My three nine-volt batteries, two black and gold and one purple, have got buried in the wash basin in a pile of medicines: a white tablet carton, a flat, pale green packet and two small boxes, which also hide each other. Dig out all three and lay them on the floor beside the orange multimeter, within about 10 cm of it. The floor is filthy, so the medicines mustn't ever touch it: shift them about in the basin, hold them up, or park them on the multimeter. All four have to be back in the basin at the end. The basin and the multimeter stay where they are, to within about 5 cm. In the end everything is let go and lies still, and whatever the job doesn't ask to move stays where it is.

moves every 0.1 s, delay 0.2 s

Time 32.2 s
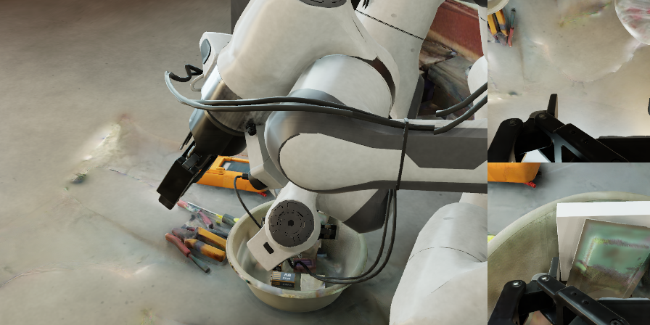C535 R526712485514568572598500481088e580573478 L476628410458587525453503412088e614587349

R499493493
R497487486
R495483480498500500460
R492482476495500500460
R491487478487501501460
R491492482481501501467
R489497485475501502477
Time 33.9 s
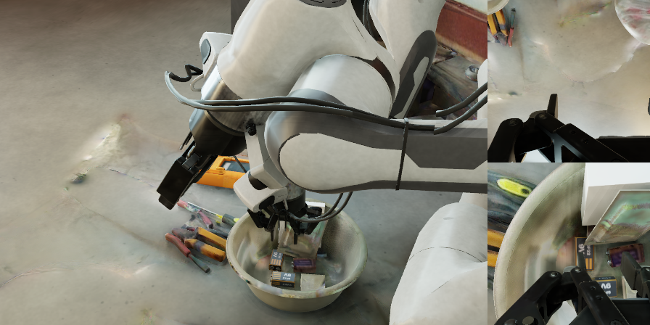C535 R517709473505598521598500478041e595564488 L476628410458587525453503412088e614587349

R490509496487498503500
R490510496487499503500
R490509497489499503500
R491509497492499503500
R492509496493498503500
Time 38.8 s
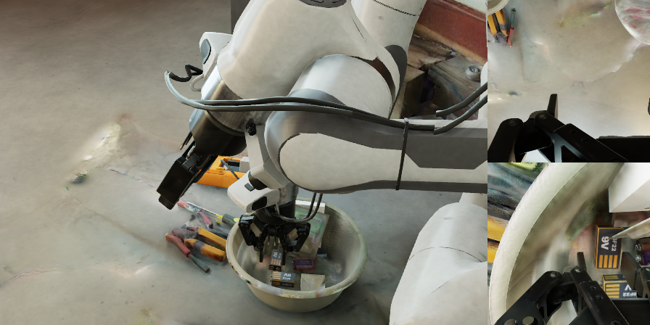C535 R511721471500600500598500480041e584569491 L476628410458587525453503412088e614587349

R501506500
R501503500
hold
hold
hold
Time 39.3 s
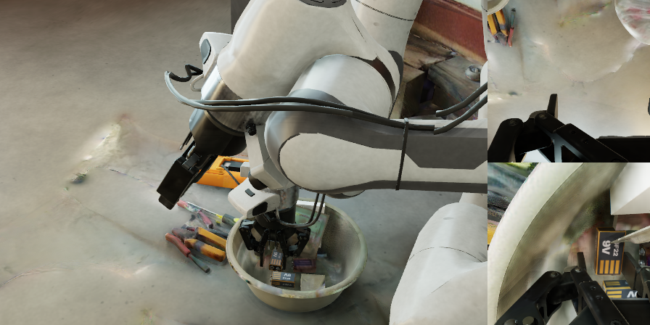C535 R512724471500600500598500479041e582570491 L476628410458587525453503412088e614587349

R500499500500500500460
R500499501500500500460
R500499501500500500462
R500499501500500500472
R500499501500500500475
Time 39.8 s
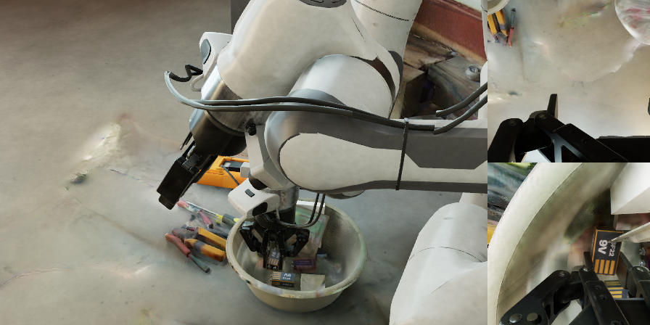C535 R511724471500600500598500479026e582570491 L476628410458587525453503412088e614587349

R500499500500500500475
R500499500500500500475
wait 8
R497498498
R493497496
R491494494
R491492493
R495485490
R500479489
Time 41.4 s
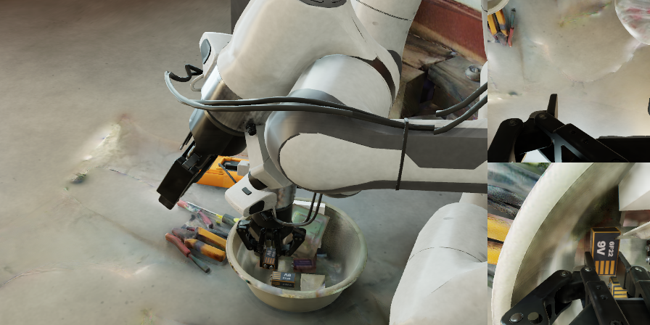C535 R508722470498600499598502479026e582570491 L476628410458587525453503412088e614587349

R503470488
R506463489
R507453493
R508445498
R505446510
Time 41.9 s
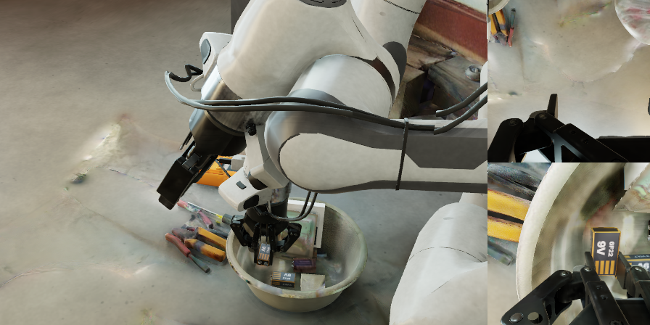C535 R506714466498600500598502480026e588567490 L476628410458587525453503412088e614587349

R503450521500500498490
R500463533
R498475540499501497490
R496485543498501497490
R492492544498500497490
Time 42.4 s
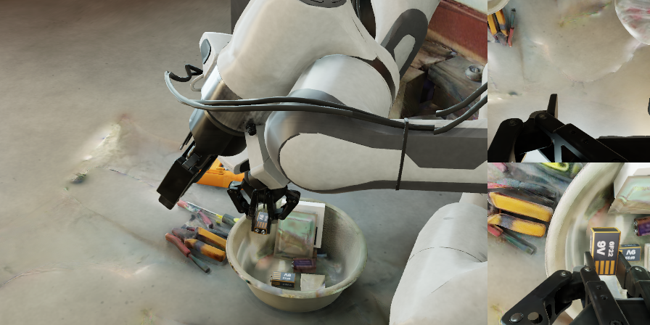C535 R505698472497600502597503477026e599563490 L476628410458587525453503412088e614587349

R489495544498500497490
R487497541497500497490
R483501539497499496490
R479505538497499496490
R476508536497499496490
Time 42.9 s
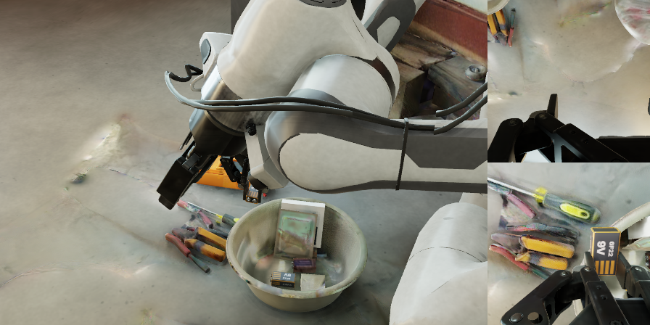C535 R501694490497600503597504475026e600562493 L476628410458587525453503412088e614587349

R473512535497499496490
R471514535497499497490
R470515535498499497490
R469516535498499497490
R469516536498498496490
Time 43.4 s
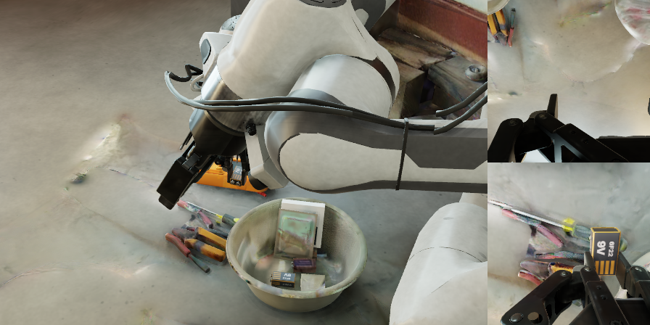C535 R492696505497600502596503473026e593565498 L476628410458587525453503412088e614587349

R469516536498498496490
R469521535499498496490
R469527534499498497490
R471530531499498497490
R478539520499498497490
